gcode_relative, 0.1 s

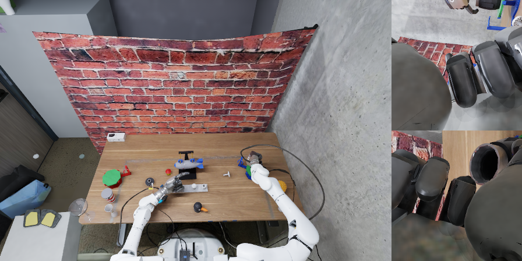R 637 -472 176, 31 -81 -49, -94 -34 -3, 64, tips -75 -126 230, -70 -206 230, -30 -140 134, -6 -137 140, 10 -146 127. L 504 27 202, -21 -84 49, 70 -48 -53, 92, tips -73 119 218, -76 230 216, -28 154 120, -7 157 116, 12 162 110. Camera -71 -41 1339, 65 0 -76, -2 -100 -1

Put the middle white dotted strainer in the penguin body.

T1 G91 G1 X-0.3 Y-0.4 Z-0.9 A-0.2 B0.0 C0.0 S67.6
T2 G91 G1 X0.0 Y0.0 Z0.0 A0.0 B0.0 C0.0 S95.0
